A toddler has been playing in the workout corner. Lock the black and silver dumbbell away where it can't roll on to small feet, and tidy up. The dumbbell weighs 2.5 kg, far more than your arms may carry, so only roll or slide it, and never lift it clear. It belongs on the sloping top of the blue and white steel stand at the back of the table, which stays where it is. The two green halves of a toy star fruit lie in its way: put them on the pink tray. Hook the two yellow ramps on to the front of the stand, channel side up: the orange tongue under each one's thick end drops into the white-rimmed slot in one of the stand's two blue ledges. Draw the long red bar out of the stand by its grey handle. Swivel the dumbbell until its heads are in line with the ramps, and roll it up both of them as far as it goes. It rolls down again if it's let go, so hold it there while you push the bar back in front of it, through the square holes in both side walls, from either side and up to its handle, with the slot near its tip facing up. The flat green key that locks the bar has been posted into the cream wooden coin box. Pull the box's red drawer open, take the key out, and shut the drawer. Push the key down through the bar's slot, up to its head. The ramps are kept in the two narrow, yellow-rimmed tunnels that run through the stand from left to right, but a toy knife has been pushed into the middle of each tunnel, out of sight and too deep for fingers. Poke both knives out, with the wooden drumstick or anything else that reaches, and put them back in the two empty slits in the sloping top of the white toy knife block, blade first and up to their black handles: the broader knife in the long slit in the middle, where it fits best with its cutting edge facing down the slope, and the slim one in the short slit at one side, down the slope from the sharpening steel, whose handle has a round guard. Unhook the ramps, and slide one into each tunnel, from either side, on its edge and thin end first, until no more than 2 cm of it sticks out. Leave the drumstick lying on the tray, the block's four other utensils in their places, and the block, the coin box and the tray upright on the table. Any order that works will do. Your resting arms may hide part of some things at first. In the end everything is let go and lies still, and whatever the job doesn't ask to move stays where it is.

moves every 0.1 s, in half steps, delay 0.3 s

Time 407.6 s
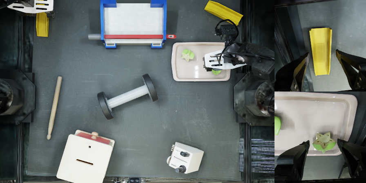C588 R577711282500600499600500506060 L413713330500600510600501494061

hold
hold
hold
L500500500501500499467
L500500497501500499467
L501498499501502499479
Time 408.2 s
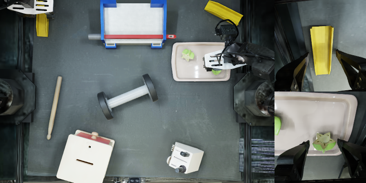C588 R577711282500600499600500506060 L413713329500600509600501495061

L501498501501500499489
L501498501501500499489
L500498503500500500489
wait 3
L501498504
hold
L496454490
L490410479
L486386460504500499490
L486384446
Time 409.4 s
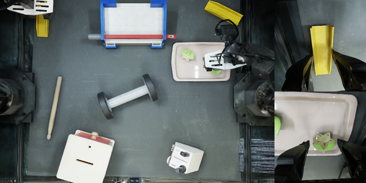C588 R577711282500600499600500506060 L412712328499600509600501495040

L493392428
L499402414500500500490
L514412407501500501490
L527422402501498501490
L537442412
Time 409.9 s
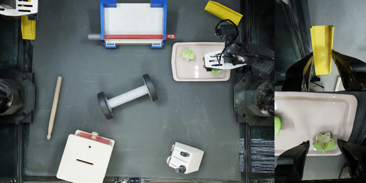C588 R577711282500600499600500506060 L410687317501599512600500495040

L540458426501500501490
L541466436
L530476462
L538482465503500503490
L547484462506498503490
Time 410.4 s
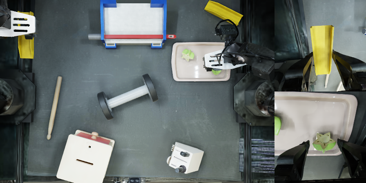C588 R577711282500600499600500506060 L418673298501599514600499497040

L561482451
L545488466
L548494472504498501490
L557500469504496501490
L571500458
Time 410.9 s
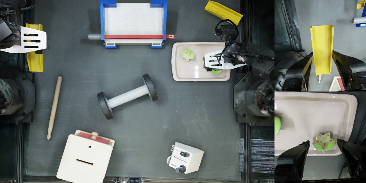C588 R577711282500600499600500506060 L427669288501599516600499496040

L551502472
L554508477504500504490
L562516480506496503490
L578520470506498503490
L558516482
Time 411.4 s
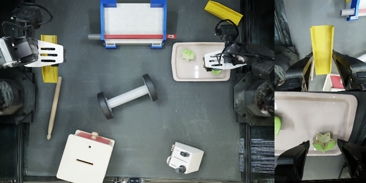C588 R577711282500600499600500506060 L438669282501598518600499499040

L557522489
L565532494506498500490
L576538489506498500490
L557528492
L552534499
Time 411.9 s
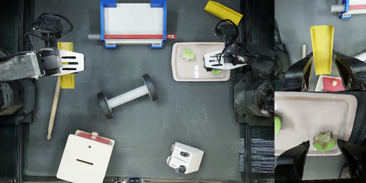C588 R577711282500600499600500506060 L451674277500598520600500501040

L559544506506500500490
L569552507506498500490
L549538504
L544542513
L548552520504500499490
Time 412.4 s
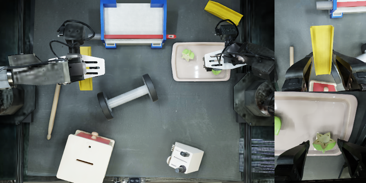C588 R577711282500600499600500506060 L463683276500598522600500502040

L551560528
L545560531
L538554533
L530546530504496499490
L524536527
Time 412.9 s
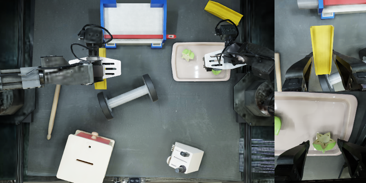C588 R577711282500600499600500506060 L473694279500597523600500500040

L517528523
L513524521
L508520520
L507518518
L506516514
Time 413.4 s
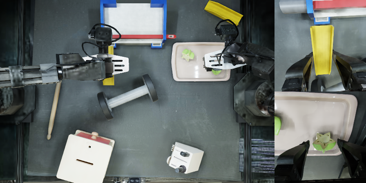C588 R577711282500600499600500506060 L477702282500597524600500501040

L506518514
L504516516
L503514514
L501508513
L501506510
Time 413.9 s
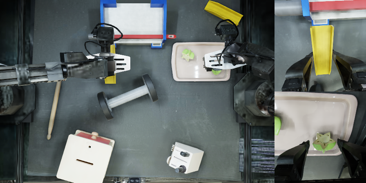C588 R577711282500600499600500506060 L478705284500597524600499501040

L500504508
L500502508
L500502508
L501500510
L500500508
L501500504
hold
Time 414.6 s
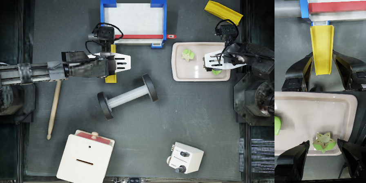C588 R577711282500600499600500506060 L478706285500597525600500501040

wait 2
L500502503
L499508507
L499508510500502500490
L496510513
L496506507
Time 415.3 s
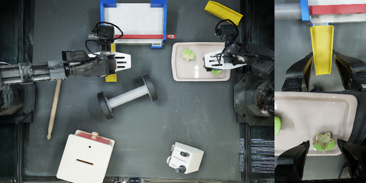C588 R577711282500600499600500506060 L478707286500597525600499502040

L497504503
L496502501
L496502501
L496502501
L496502499
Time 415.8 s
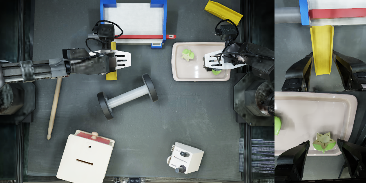C588 R577711282500600499600500506060 L478708287500597525600499502040

L496502499
hold
hold
L497502500
hold
hold
L497502500
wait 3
L499502501
L499504501
L499508501
L499508501501500501490
L497510503
L497508503
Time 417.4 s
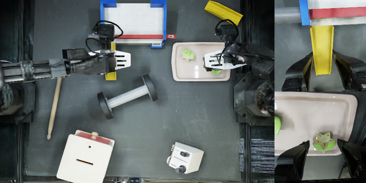C588 R577711282500600499600500506060 L478708287500597525600500501040

L497508500500500503490
L497508500
L500512500501498501490
L504512504503496500490
L503510503
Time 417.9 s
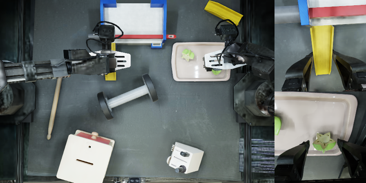C588 R577711282500600499600500506060 L477710287499597525600501500040

L501506501
L500500500500500500490
L500500500
hold
hold
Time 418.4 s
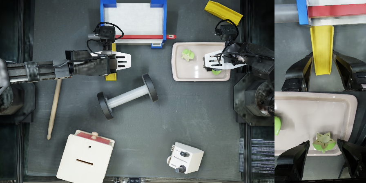C588 R577711282500600499600500506060 L477711287499597526600501501040

L500500500500500500514
L501500499500500500513
L501500501500500500509
hold
hold
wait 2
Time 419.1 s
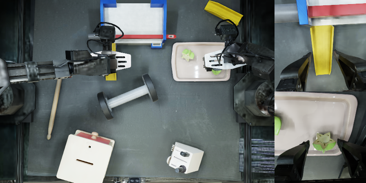C588 R577711282500600499600500506060 L477711287499597526600501501051

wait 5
R501476499 L501464499500502497500
R501454499 L503428497499504496500
R499438501 L504416499493516493500
R497434503 L504422501487528490500
R499456504 L500442506484534490500
R497478506 L499456507483536489500
R497492506 L500466506484536487500
R494496506 L499474504486538486500
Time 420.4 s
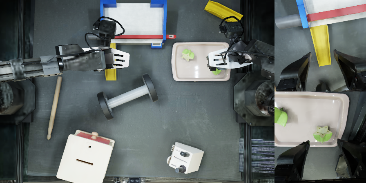C588 R577700281500600499600500507060 L477700287504598519599500484051

R496496504 L493480504489536486500
R497496506 L490482501489538486500
R499498504 L490484504490538484500
L490484504492536483500
L489486506494536480500
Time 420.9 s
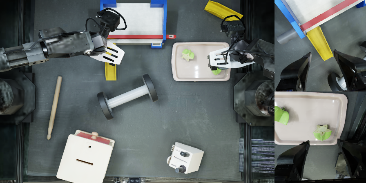C588 R577700281500600499600500507060 L476695289515599506588489454051

L490488507496536479500
L489488508499536479500
L489488508499534479500
L487488507501534476500
L487490510503532475500
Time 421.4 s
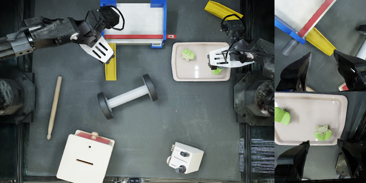C588 R577699282500600499600500506060 L473693291527596496567478429051

L484490513506530475500
L484492513509530475500
L482492513511530475500
L482492516513528473500
L480492517514524475500
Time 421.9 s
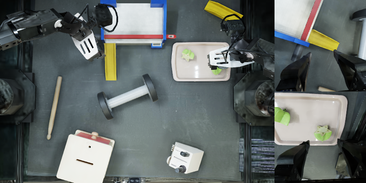C588 R577699282500600499600500506060 L470692294541591490539473412051

L482494516516522476500
L486496511511514483500
L484496510510508484500
L486498508510508487500
L486496511511508486500
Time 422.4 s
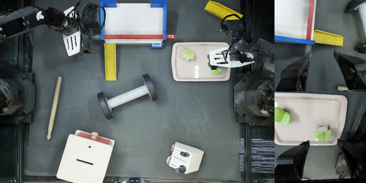C588 R577700282500600499600500506060 L466691299553584490514480403051

L487498510510506487500
L489498506506502492500
L490500504503500494500
L490500504504500496500
L489500506506500494500
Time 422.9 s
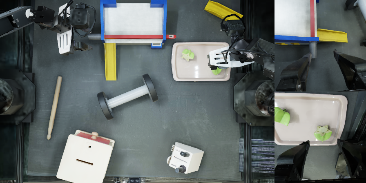C588 R577700282500600499600500506060 L462691302559581494505488401051

L489500506504500496500
L492500506503498494500
L492500503
L492500503501498496500
L492500503
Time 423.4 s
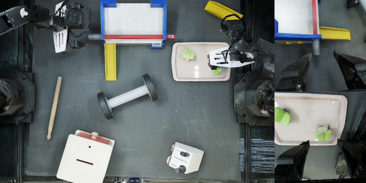C588 R577700282500600499600500506060 L460691303561579496502493400051

L494500503503500497500
L493502501501498496500
L493502501501498496500
L492502503501498496500
L492500503501498496500
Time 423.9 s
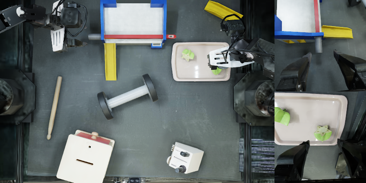C588 R577700282500600499600500506060 L459691305562578498501496400051

L492500506503498497500
L493500501501498496500
L494500500
L497502497
L500502497
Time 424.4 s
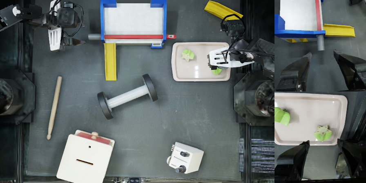C588 R577700282500600499600500506060 L457690306564577500500500400051

L501502496
L500502494
L499502496
L500502494
hold
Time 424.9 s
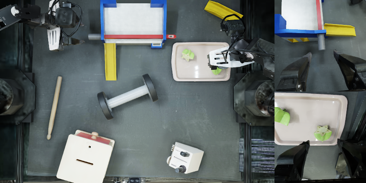C588 R577700282500600499600500506060 L457690307564577501501500400051

hold
hold
R499498504501498501500
R497498511501492501500
R496496518501488501500
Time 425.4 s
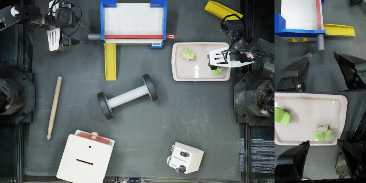C588 R577700282500600499600500506060 L457690306565576501502499400051

R493494527500486503500
R493494533501482504500
R494494540501478504500
R494492545503476506500
R494492551503474506500
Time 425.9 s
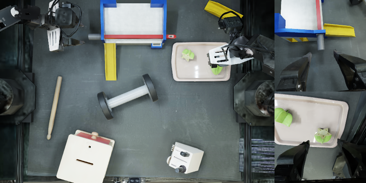C588 R576699286499600499599501517060 L457691306564576500502499400051

R496492555503474506500
R499492558504472507500
R500492562504470507500
R504490566506468508500
R507492566507468507500
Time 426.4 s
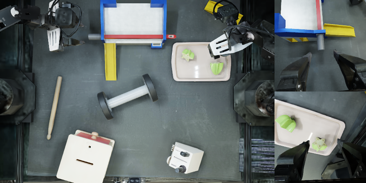C588 R576698296496600500592504538060 L457691306564576501502499400051

R511492571507470507500
R513492569508470506500
R517492568508470506500
R518492566508470506500
R523494565510472504500
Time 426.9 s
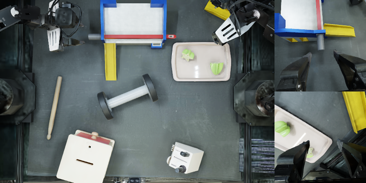C588 R579697310491600502578506562060 L457691306564576501502499400051

R523494562510474504500
R523494557510476504500
R523492554510478504500
R521492547508482503500
R520492542508484503500
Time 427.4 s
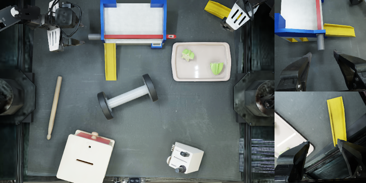C588 R584697323488599505561503579060 L457691306564576501502499400051

R516492535508488503500
R510492527506490503500
R506494517506494503500
R501494510
R500494506
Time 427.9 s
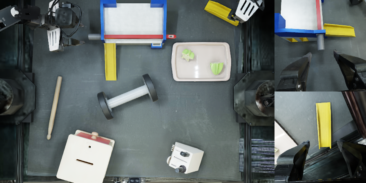C588 R589697331486599508550500586060 L457691306564576501502499400051

R497492506
R497494503
R497494503
R497494503
R499494504
R500494503
